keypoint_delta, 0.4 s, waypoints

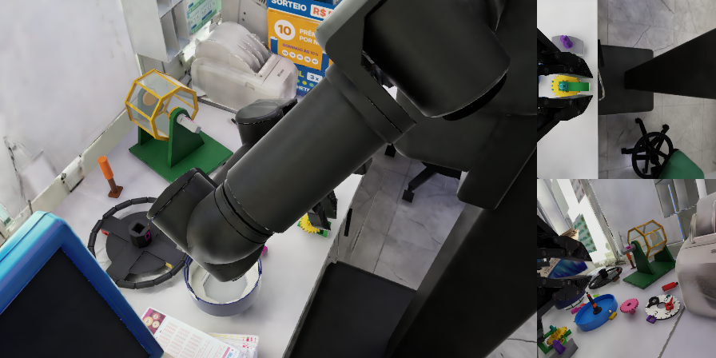R 90 677 765, -88 30 -36, 40 88 -25, 24. L 127 794 549, 31 94 -16, -45 0 -89, 29. Camera 847, 0 77 64, 100 0 0

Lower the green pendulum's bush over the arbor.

R500500500502504499498496501 L508517497494501495499502502
